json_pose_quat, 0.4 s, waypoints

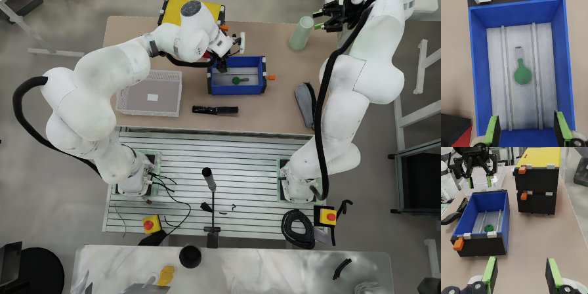R 580 -388 249, -7 94 -34, 99 4 -9, 52. L 417 -28 166, 2 -34 -94, -100 -6 0, 56. Camera -173 -29 1164, 22 1 -98, 4 -100 0
{"right": {"position": [0.580, -0.388, 0.249], "rotation": [0.440, -0.587, -0.569, -0.370], "gripper": 0.052}, "left": {"position": [0.417, -0.028, 0.166], "rotation": [0.121, 0.717, -0.675, 0.126], "gripper": 0.056}}

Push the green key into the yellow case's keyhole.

{"right": {"position": [0.627, -0.430, 0.235], "rotation": [0.450, -0.571, -0.553, -0.407], "gripper": 0.076}, "left": {"position": [0.417, -0.028, 0.167], "rotation": [0.121, 0.718, -0.674, 0.125]}}
